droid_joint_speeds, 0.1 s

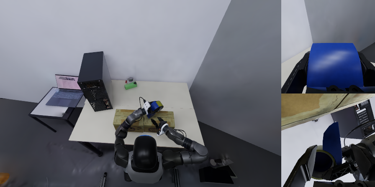R joints -75 -100 76 -50 -61 11 13, 290 -73 242, 76 60 -26, -48 78 41, 60. L joints -69 25 -23 0 -52 36 -11, 372 -84 314, 49 -87 5, -87 -49 -6, 58. Camera -127 14 1055, 64 4 -77, 5 -100 -1

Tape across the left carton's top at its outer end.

[0.05, 0.01, -0.05, 0.01, -0.01, 0.00, 0.01, 0.29, 0.01, 0.00, 0.01, -0.03, 0.00, 0.01, 0.01, 0.64]
